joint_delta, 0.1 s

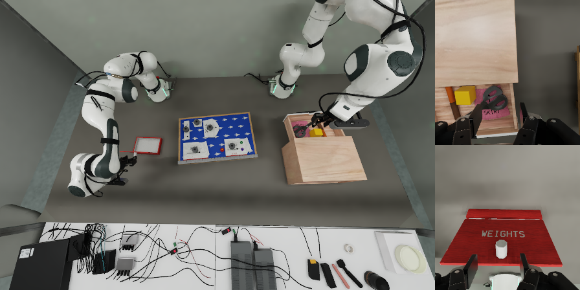R joints 1 58 -10 -44 7 64 -3, 601 -551 178, -62 4 -79, -4 -100 -2, 58. L joints -20 -12 16 -115 3 104 -5, 502 504 397, 0 0 -100, 0 -100 0, 53. Camera 833 38 1054, -33 -4 -94, 0 100 -4

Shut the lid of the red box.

R505490495479498512502501 L500500500500500500500499
